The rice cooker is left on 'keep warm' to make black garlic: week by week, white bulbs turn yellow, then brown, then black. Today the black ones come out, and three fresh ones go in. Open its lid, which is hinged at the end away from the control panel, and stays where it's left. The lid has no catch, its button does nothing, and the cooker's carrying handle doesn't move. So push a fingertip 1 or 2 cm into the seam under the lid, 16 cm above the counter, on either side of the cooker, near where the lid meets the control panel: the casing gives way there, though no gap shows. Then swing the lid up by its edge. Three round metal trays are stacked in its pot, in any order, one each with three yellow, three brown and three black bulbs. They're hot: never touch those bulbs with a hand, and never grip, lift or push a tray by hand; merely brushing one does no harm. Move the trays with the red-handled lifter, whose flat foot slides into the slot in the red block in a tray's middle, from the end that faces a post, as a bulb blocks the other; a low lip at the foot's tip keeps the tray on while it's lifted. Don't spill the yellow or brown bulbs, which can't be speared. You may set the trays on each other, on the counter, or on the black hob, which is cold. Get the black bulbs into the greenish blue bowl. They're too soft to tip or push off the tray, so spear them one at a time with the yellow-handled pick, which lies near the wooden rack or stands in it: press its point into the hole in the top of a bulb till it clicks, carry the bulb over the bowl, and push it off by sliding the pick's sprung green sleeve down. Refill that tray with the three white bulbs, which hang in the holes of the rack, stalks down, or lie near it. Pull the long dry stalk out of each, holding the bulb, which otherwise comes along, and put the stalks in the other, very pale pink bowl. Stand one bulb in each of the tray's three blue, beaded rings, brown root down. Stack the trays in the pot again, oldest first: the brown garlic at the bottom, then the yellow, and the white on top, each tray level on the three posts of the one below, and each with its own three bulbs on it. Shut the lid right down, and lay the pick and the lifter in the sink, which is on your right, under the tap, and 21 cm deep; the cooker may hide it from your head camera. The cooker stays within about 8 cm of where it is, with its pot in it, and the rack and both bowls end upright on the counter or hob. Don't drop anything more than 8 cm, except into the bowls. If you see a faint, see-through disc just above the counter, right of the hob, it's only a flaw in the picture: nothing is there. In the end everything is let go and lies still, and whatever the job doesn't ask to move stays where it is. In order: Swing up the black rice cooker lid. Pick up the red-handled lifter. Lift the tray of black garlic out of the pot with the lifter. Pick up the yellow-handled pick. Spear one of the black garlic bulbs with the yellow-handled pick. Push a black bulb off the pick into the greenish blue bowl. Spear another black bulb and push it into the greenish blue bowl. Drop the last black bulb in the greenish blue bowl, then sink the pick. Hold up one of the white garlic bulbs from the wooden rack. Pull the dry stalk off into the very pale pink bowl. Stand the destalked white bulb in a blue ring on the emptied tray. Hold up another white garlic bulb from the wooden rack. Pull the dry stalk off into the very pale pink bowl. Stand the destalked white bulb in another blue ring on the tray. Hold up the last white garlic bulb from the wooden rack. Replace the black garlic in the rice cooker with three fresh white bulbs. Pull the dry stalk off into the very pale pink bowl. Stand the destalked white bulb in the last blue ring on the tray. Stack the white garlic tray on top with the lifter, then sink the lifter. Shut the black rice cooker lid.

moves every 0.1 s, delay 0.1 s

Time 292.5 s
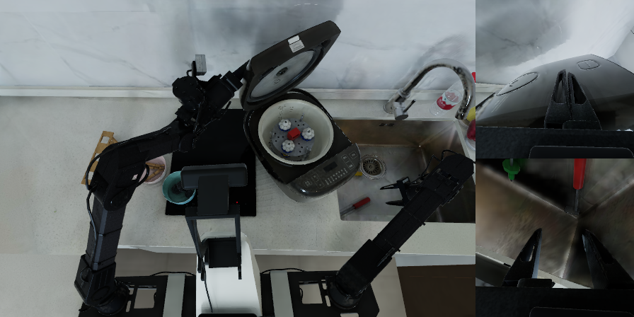C567 R631737318446584511532532411049 L506630375567486573530415456000

R503460500 L530513460493509506500
R504461500 L529515462494509506500
R504461500 L528517463494508506500
R503461500 L526521464493508507500
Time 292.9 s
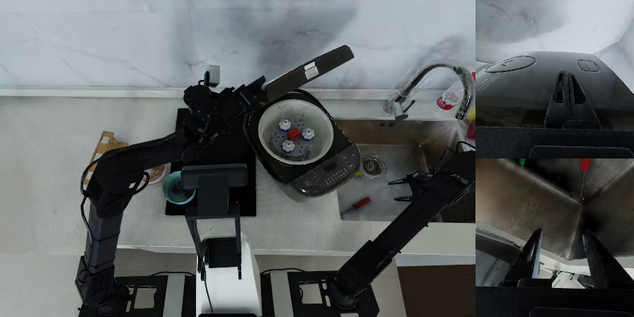C567 R631723318446584511532532411049 L514632364572495569532414460000

R503461500 L525522465492508507500
R503476500 L525526465492509507500
R504491499 L525529465492509507500
R502499499 L521527470492507507500
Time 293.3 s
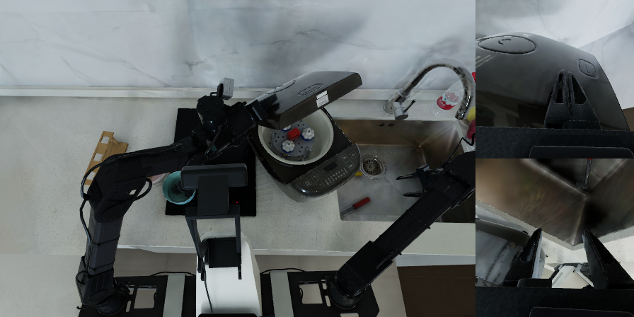C567 R631712318447584512532533411049 L522638354577505563535414464000

R502499498 L521530472493508507500
R502499498 L521535472493509508500
R502499498 L518534475493508508500
L516538475492508509500
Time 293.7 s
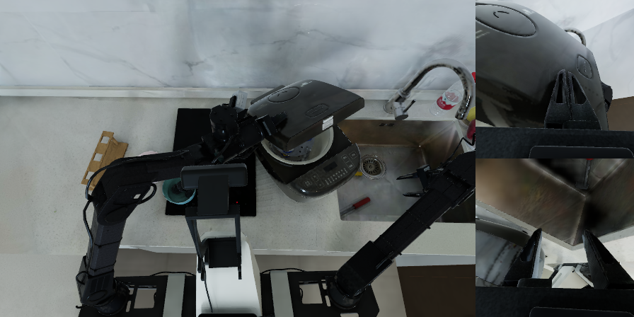C567 R631711318447584512532533411049 L528646345581515556539414467000

L514540476492508509500
L512535480494507508500
L509537483494507509500
L507538486494508510500
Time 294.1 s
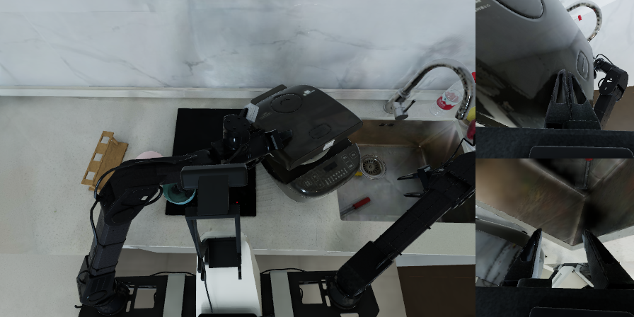C567 R631711318448584512532533411049 L533657339584527547544415471000

L505536489495508510500
L505533491496507508500
L502521497497503505500
L500518498497502504500
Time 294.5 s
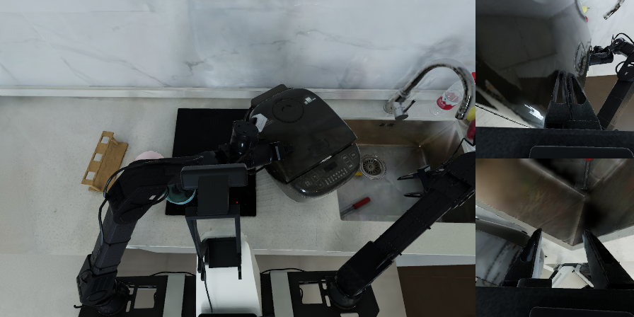C567 R632711318448584512532533411049 L535668334585538537549418471000

L500517498497503504500
L500517498498502504500
L499517499498501504500
L498516498498501504500
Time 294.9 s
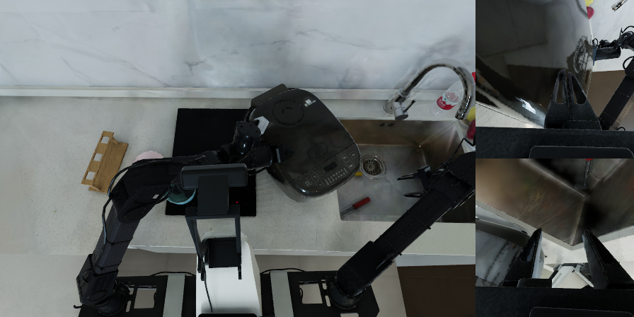C567 R632711318448584512532533411049 L536672333585541533551419472000

L498519498498501505500
L498519498498501505500
L497521498497500505500
L496524498497500506500
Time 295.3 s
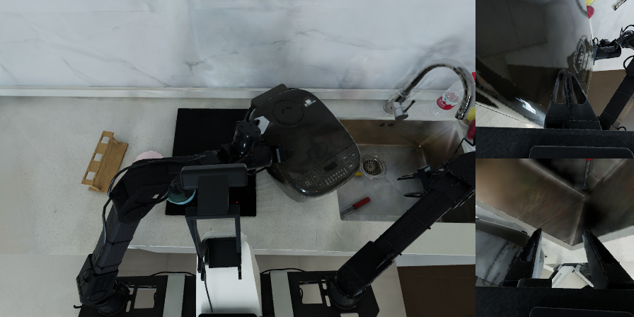C567 R632711318448584512532533411049 L536672333585541533551419471000

L496527498497500506500
L496527498497500506500
L496527498497500507500
L496527498496500507500
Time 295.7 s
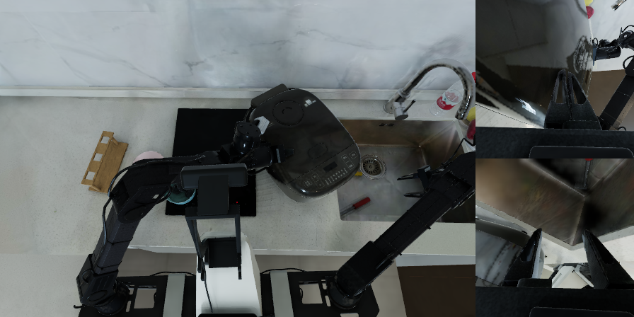C567 R632711318448584512532533411049 L536672333585541533551419471000

L496527498496500507500
L495527498497500507500
L495527498497500507500
L496527498497500506500
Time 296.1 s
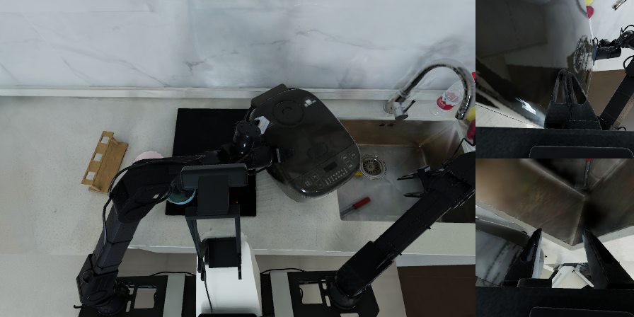C567 R632711318448584512532533411049 L536672333585541533551419471000

L496527498496500506500
L495527498496500507500
L496512496497501504500
L496497494498501501500
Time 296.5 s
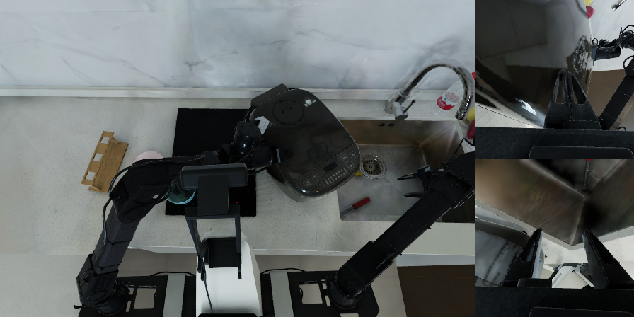C567 R632711318448584512532533411049 L536672333585541533551419471000

L489482493499500500500
L483468493500500499500
L473455490
L466452487
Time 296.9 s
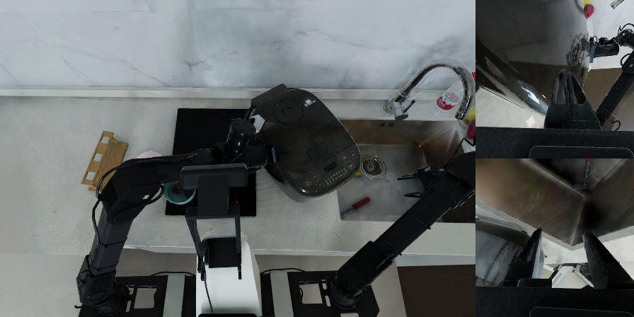C567 R632711318448584512532533411049 L531665331585542532551419472000

L477472490
L492491495
L500506496
L501507497
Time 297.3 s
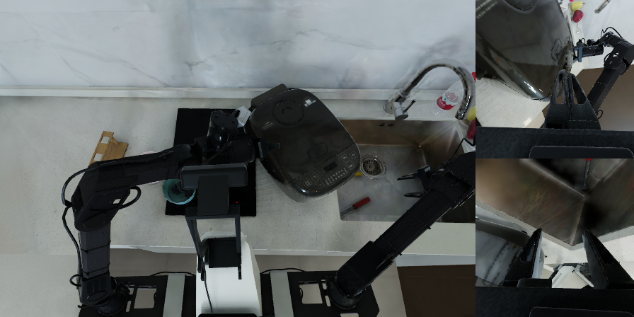C567 R632711318448584512532533411049 L523654329585540533550418471000

L501504497
L501504498
L500503498
L500502499
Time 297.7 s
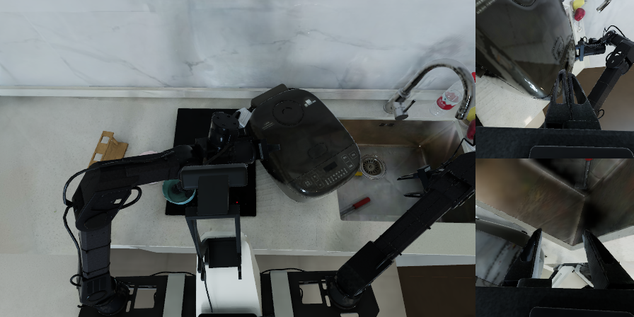C567 R632711318448584512532533411049 L524655328585541533550419471000

hold
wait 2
L489492496500500499540
L477484492500500500540
L469476491501499499540
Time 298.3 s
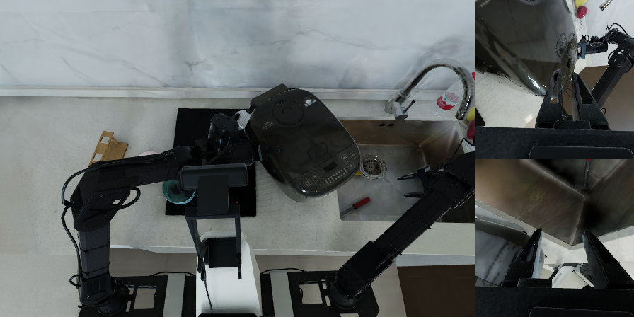C567 R632711318448584512532533411049 L521656327585543532551419472020

L468471491501499498540
L469476490501500499540
L469478490500500500540
L481486494500500500526
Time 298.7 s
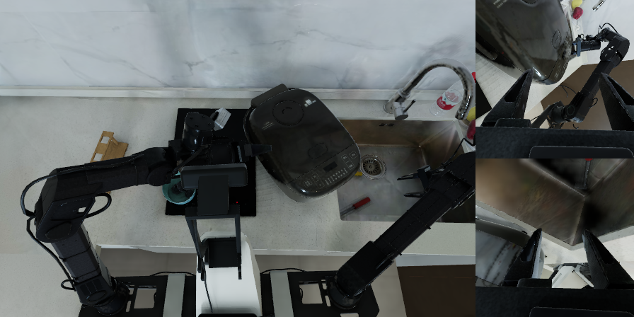C567 R632711318448584512532533411049 L510646323585541532550418472082

L492492498501500500512
hold
hold
hold
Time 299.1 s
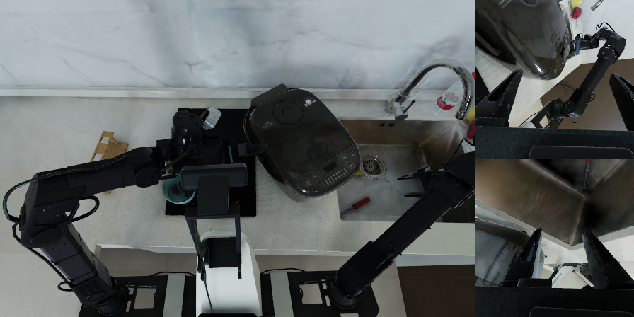C567 R632711318448584512532533411049 L507643322585541533550418472101

hold
hold
hold
hold
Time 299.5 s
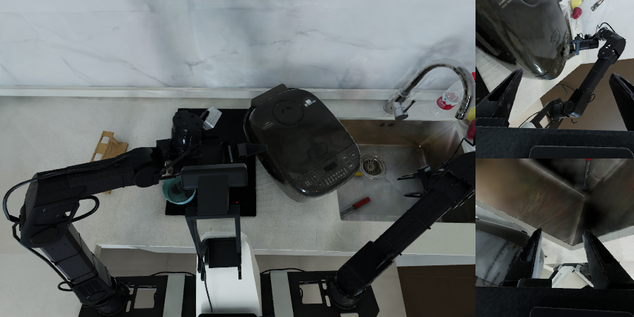C567 R632711318448584512532533411049 L507644322585541533551418472101

hold
hold
hold
hold
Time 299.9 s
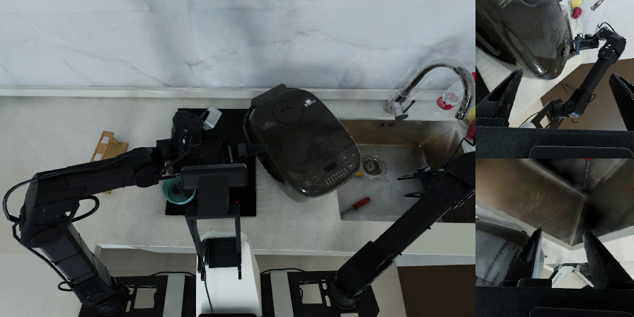C567 R632711318448584512532533411049 L507644322585541533551419471101

hold
hold
hold
hold
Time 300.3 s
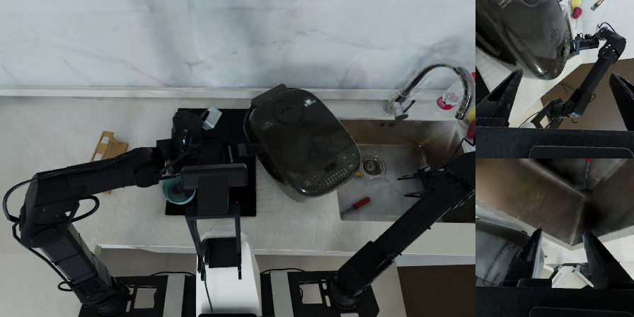C567 R632711318448584512532533411049 L507644322585541533551419471101

done
